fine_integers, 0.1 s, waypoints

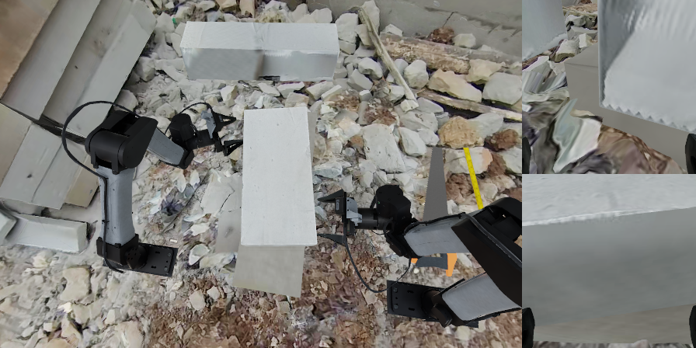R 180 -110 134, -3 94 -34, 100 2 -4, 98. L 451 191 97, 46 -86 -19, -87 -48 7, 97. Camera 52 -3 831, 32 11 -94, 14 -99 -7
18007,-11013,13363,-14529,-14441,-9810,9767,45123,19139,9680,17553,-9698,13867,9745

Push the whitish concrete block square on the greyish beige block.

18284,-11016,13568,-14648,-14420,-10020,9820,45347,19238,10865,17427,-9679,14089,9820
